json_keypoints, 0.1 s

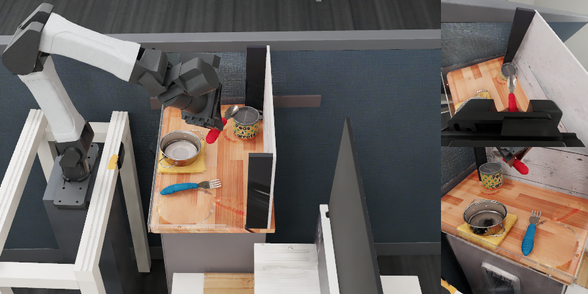R 333 42 136, 51 52 -69, 84 -45 29, 19. Camera 391 -950 1093, -3 70 -72, 100 4 -1
{"arm": {"points": [271.8, -20.1, 218.1, 316.6, 50.8, 130.0, 349.9, 32.9, 141.4]}}

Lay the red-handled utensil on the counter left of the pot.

{"arm": {"points": [235.9, 8.8, 237.0, 288.7, 73.0, 148.7, 316.3, 53.9, 158.2]}}
